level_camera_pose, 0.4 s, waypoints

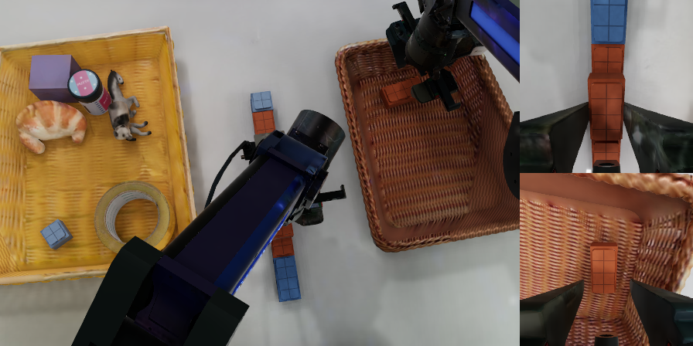R 227 741 347, 1 100 0, -34 0 94, 47. L 29 755 137, 0 100 -1, -99 0 -15, 31. Camera 802, 0 97 26, 100 0 0
R557685337501600500466500594047 L507689284500600499401500485031

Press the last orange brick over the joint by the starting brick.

R557688336501600499467501594047 L507689284499600499401499485000
